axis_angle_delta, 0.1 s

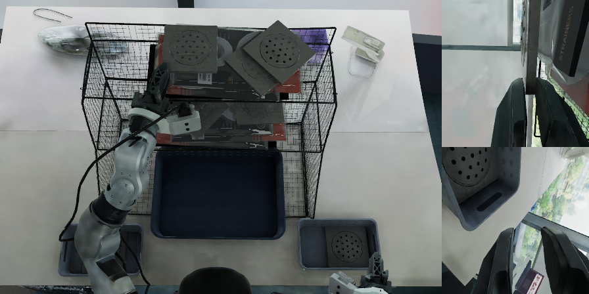R 164 -341 120, 83 -29 -49, 52 4 86, 25. L 455 98 432, 96 -28 1, 1 0 -100, 9. Camera -1 4 1147, 39 -1 -92, -1 -100 1

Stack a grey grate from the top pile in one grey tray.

right position: 0.7 0.3 0.5; rotation: 0.05 -0.86 0.50 1.0; gripper: 2.6
left position: -0.7 0.4 0.1; gripper: 0.0
